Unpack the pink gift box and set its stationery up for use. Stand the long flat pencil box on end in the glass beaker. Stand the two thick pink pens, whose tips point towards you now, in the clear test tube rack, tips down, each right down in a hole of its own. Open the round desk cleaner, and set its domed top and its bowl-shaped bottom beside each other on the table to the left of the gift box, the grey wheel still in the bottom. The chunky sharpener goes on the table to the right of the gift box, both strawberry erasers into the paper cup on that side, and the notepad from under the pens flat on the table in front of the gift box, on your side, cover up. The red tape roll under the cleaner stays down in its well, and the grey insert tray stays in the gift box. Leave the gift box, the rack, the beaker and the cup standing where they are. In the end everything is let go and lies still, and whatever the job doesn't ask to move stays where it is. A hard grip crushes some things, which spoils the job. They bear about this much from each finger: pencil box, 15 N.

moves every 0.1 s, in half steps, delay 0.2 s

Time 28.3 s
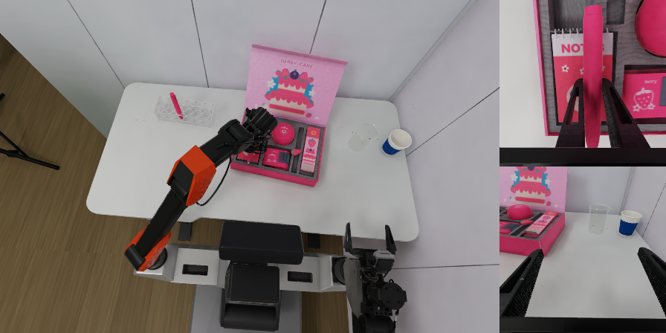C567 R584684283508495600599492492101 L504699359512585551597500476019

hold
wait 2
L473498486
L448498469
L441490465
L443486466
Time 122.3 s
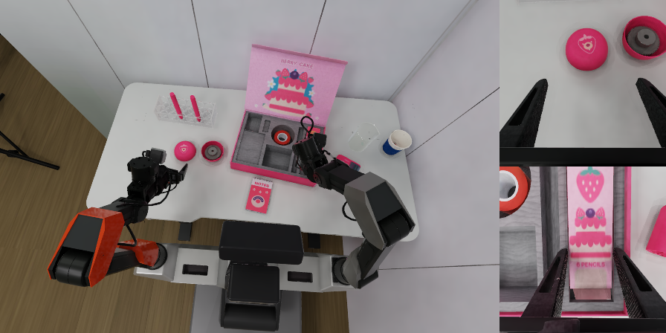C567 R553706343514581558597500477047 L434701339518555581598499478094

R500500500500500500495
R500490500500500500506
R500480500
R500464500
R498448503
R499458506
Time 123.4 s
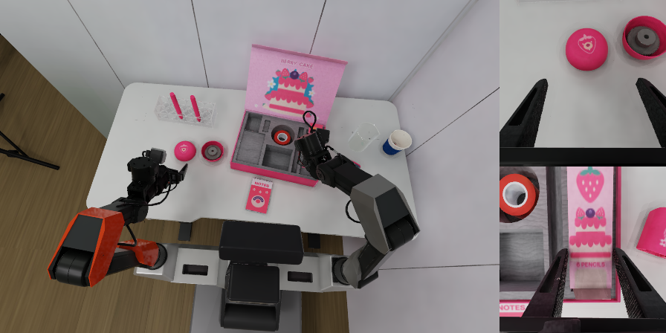C567 R553699343514581557597500476047 L434701339518555581598499478094

hold
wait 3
R505486503500512512500
R513472505500522523500
R519462511501528526500
R520456509503528527500
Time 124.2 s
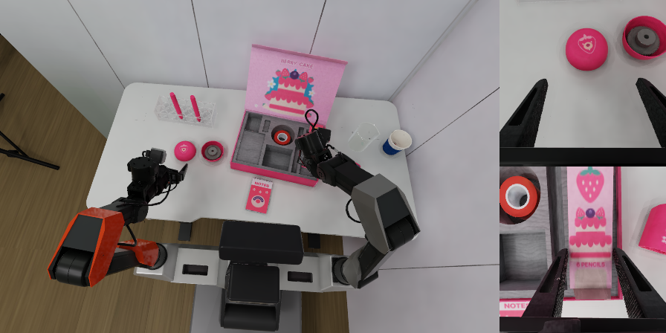C567 R553698343512582556596505472047 L434701339518555581598499478094

R517458510503526527500
R520458509503528527500
R521460512503528527500
R522460510503528527500
R522460510503528527500
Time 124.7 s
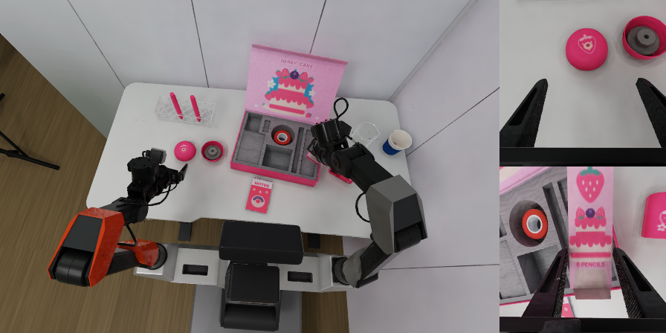C567 R557689345504584554582528450047 L434701339518555581598499478094

R522460510501528526500
R523462512501528526500
R525464513503528527500
R527466514503528527500
R528464512501528526500
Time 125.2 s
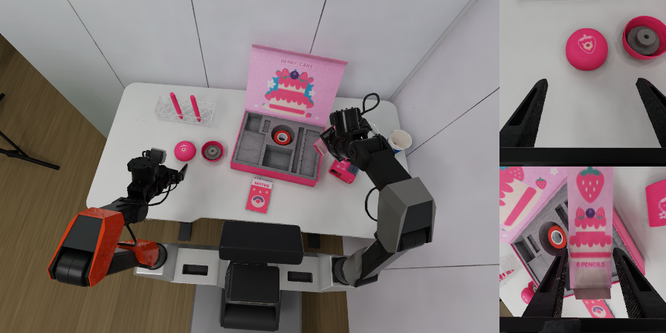C567 R561680347497584554558545432047 L434701339518555581598499478094

R528464512501528526500
R527468514501528526500
R529472515500528528500
R530472516500526528500
R533472515501528526500
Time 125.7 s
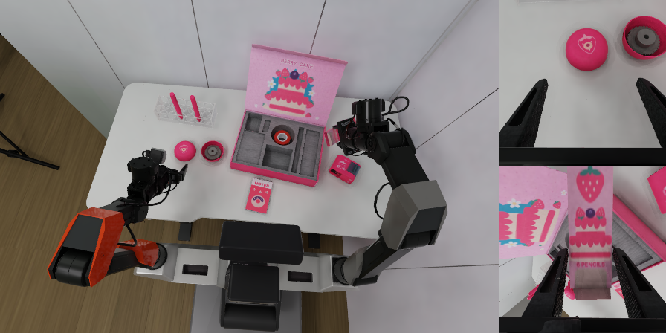C567 R567672350489582556527556422047 L434701339518555581598499478094

R533474515501528526500
R531474514501528526500
R533476515501528526500
R535478516501528526500
R537478515501528526500
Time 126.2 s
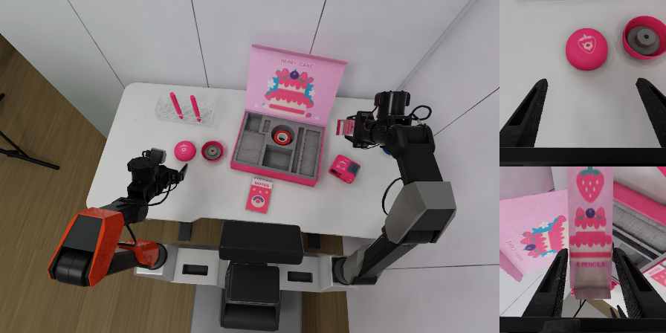C567 R574665353482579559493559420047 L434701339518555581598499478094

R537480515498528527500
R537482515498528527500
R538484518501526526500
R537484515501526526500
R539486516501528526500
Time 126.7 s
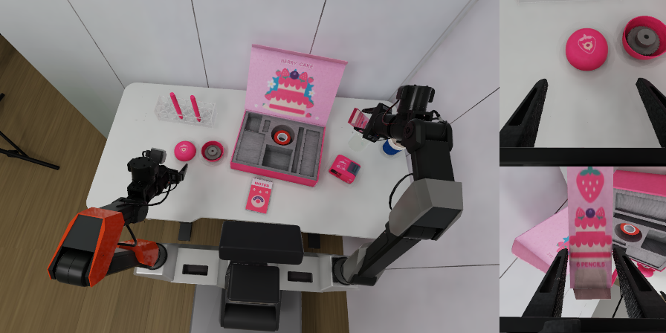C567 R582660357478574563460552425047 L434701339518555581598499478094

R540486519501528526500
R540490519501528526500
R540490519501528526500
R541494517501528526500
R543494518501528526500
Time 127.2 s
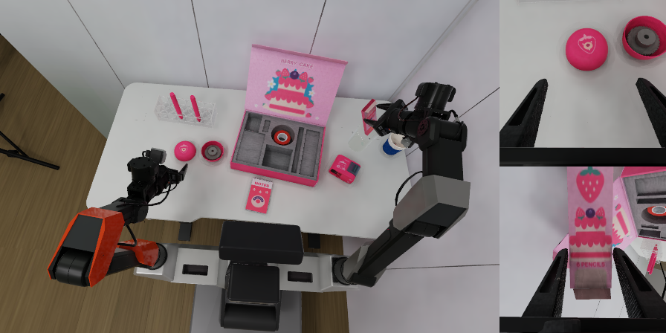C567 R590656361476569569431538438047 L434701339518555581598499478094

R543498518501526526500
R541502517501526526500
R527504509500516516500
R522508506499514513500
R524510510499518518500
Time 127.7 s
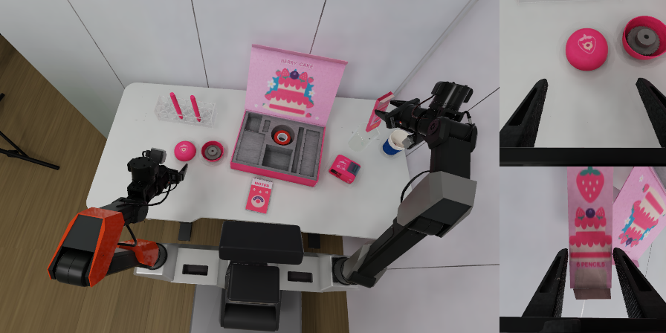C567 R599654365478562575412521457047 L434701339518555581598499478094

R524510510498516515500
R516508505498508508500
R511508504499508509500
R513510505500510512500
R516512505498510511500
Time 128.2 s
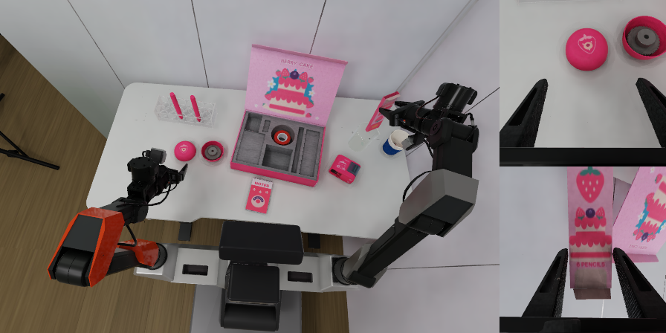C567 R604656367479560577406510466047 L434701339518555581598499478094

R517510503498512511500
R516508505501512510500
R511510502499508506500
R505504499
hold
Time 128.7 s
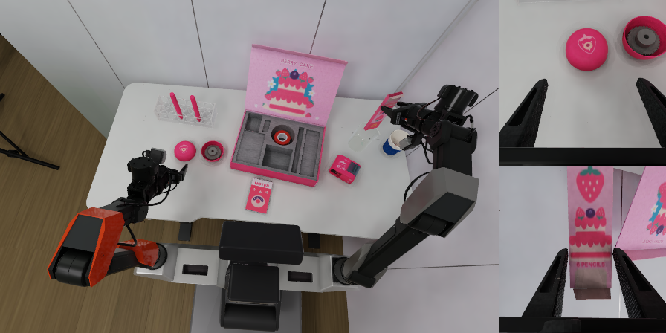C567 R607657368480559579403502475047 L434701339518555581598499478094

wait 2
R503512499
R503524499
R501536498
R500540496
R500544496
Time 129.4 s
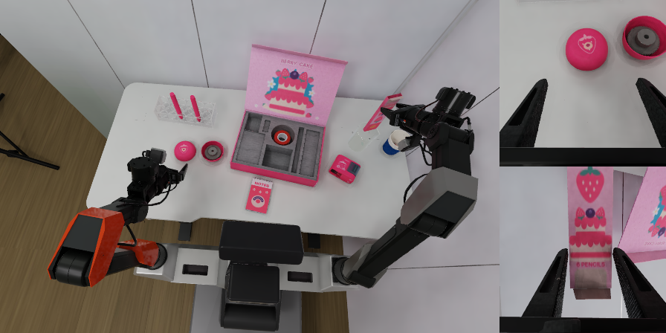C567 R607660368481558579403501475047 L434701339518555581598499478094

R500548496
R499554497
R499560497
R499556497
R499550495
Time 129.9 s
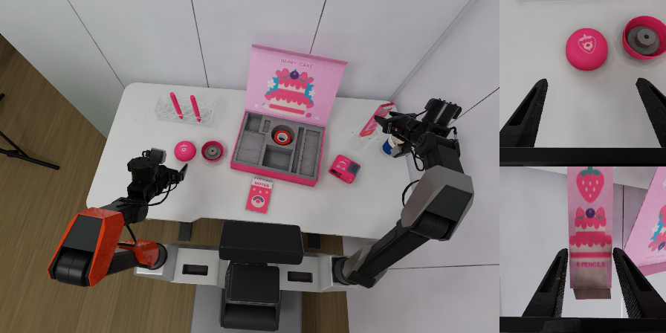C567 R607671368481558579403501476047 L434701339518555581598499478094

R499542497
R499528497
R501524498
R501522498
R501524498
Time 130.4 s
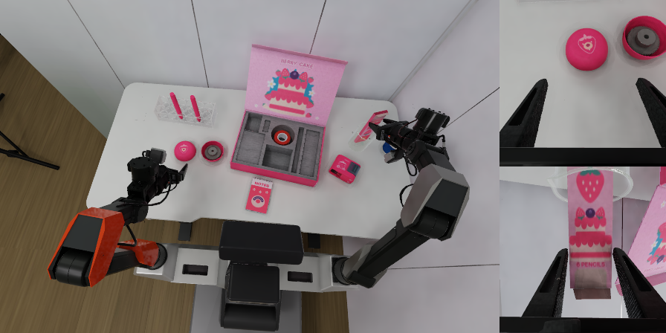C567 R607680368481558579403501476047 L434701339518555581598499478094

R501522498
R501520498
R501520498
R500522500
R500516500
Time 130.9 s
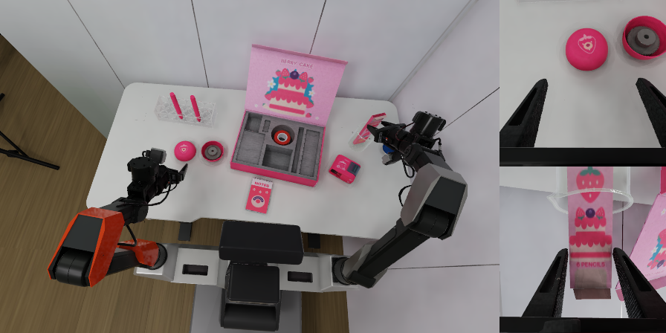C567 R607684368481558579403501476047 L434701339518555581598499478094

R499510497
R498504499
R500504500
hold
hold
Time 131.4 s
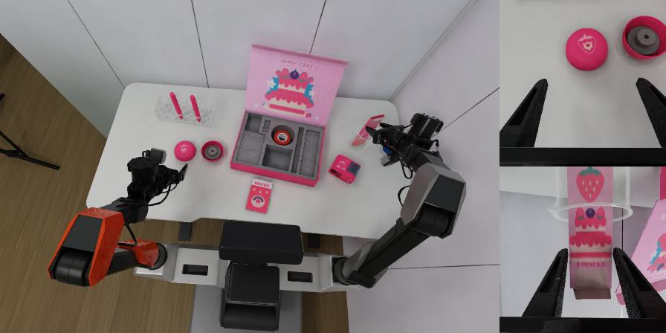C567 R607686368481559579403501476047 L434701339518555581598499478094

R500502500500500500519
R500502500500500500519
R500502500500500500511
hold
hold
hold
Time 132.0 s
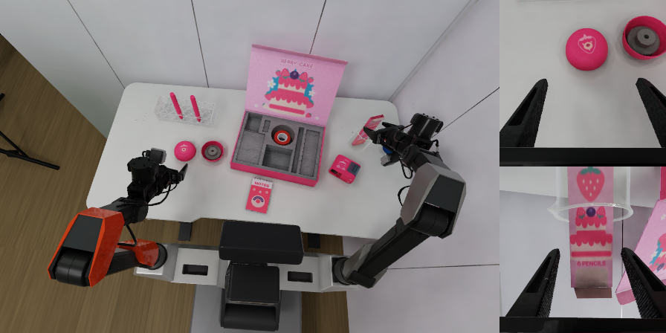C567 R607686368481558579403501476065 L434701339518555581598499478094

hold
R504482481
R509462466
R510442452
R506436450
R501434447
R497436442
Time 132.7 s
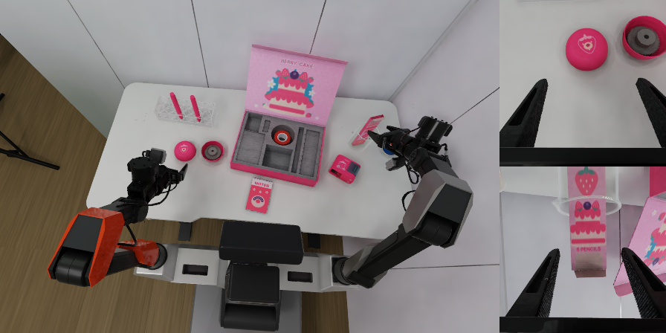C567 R608681361481560578403500476065 L434701339518555581598499478094

R491434437
R487432432
R490452457
R499476486
R500496500
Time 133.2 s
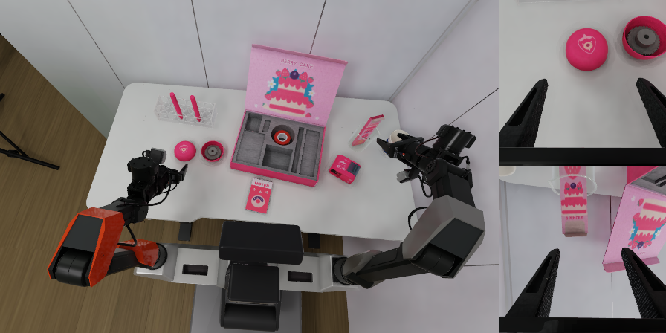C567 R606667346481559578403500476065 L434701339518555581598499478094

hold
hold
hold
hold
hold
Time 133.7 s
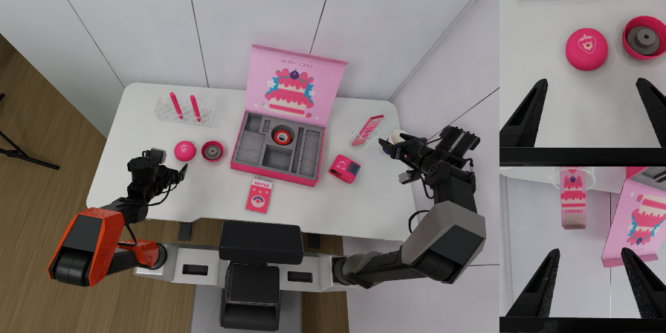C567 R606666345481559579403501476065 L434701339518555581598499478094

hold
hold
hold
hold
hold
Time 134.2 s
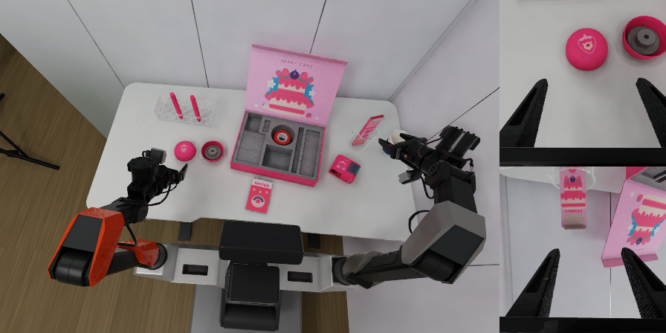C567 R606666345481559579403501476065 L434701339518555581598499478094

hold
hold
hold
hold
hold
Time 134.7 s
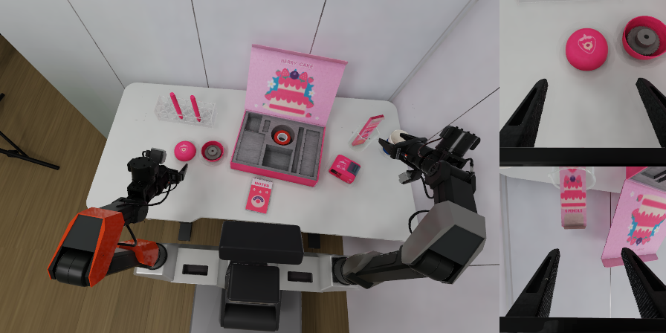C567 R606666345481559579403501476065 L434701339518555581598499478094

done
